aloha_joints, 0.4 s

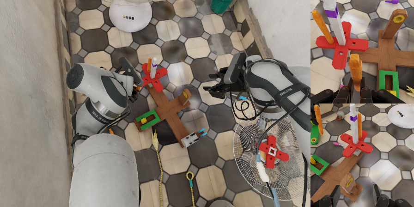R joints -18 -4 6 -135 56 136 -104, 565 -229 273, 41 49 -77, 77 -64 0, 60. L joints -15 13 11 -119 -45 134 93, 609 73 212, 13 -48 -87, -93 -37 6, 15. Camera 308 115 1003, 27 -14 -95, -21 -97 8
[-0.266, 0.235, 0.191, -2.069, -0.777, 2.333, 1.625, 0.17, -0.319, -0.063, 0.096, -2.351, 0.973, 2.379, -1.811, 0.67]

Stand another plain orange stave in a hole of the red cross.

[-0.197, 0.407, 0.103, -1.904, -1.049, 2.341, 1.846, 0.00, -0.319, -0.063, 0.096, -2.351, 0.973, 2.379, -1.811, 0.67]
